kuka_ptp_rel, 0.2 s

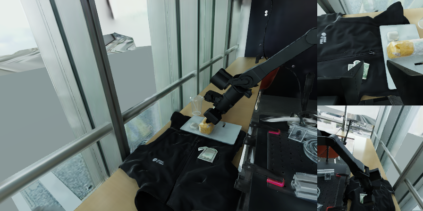R joints -5 126 83 -13 0 0, 524 -47 183, 55 -5 -84, -9 -100 0, 44. Camera 338 563 557, 56 -72 -42, -81 -57 -10

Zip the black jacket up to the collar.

PTP_REL {A1 -0.37, A2 11.67, A3 11.23, A4 -2.36, A5 0.17, A6 -0.20}
GRIP(46.7)
